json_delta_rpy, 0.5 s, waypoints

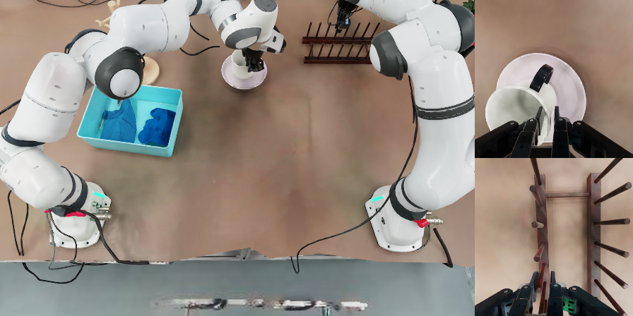R 715 -398 91, -1 -1 -100, -100 1 1, 19. L 522 -37 80, 14 8 -99, -86 -48 -16, 18. Camera -282 10 1094, 39 0 -92, 1 -100 1

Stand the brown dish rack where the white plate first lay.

{"right": {"position": {"x": 7.5, "y": 0.9, "z": -6.3}, "rotation": {"roll": 0.8, "pitch": -0.6, "yaw": 0.0}, "grip": 0.00}, "left": {"position": {"x": -0.7, "y": -0.6, "z": -4.9}, "rotation": {"roll": 0.0, "pitch": 0.2, "yaw": 0.0}, "grip": 0.41}}
